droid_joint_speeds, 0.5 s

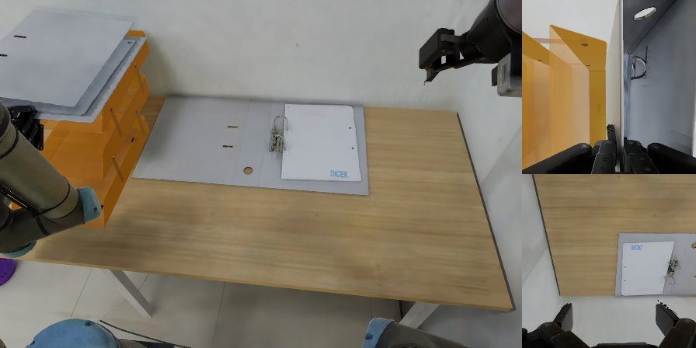R joints 75 -125 112 -105 -84 -11, 383 -237 428, 48 -1 -88, 2 100 0, 87. L joints 119 -53 130 -259 -117 90, 501 588 241, 100 3 3, -3 0 100, 5. Camera -88 0 774, 62 9 -78, 9 -99 -5

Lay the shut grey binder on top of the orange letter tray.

[0.00, 0.00, 0.00, 0.00, 0.00, 0.00, 0.00, 0.00, 0.02, 0.00, -0.03, 0.00, -0.02, 0.68]
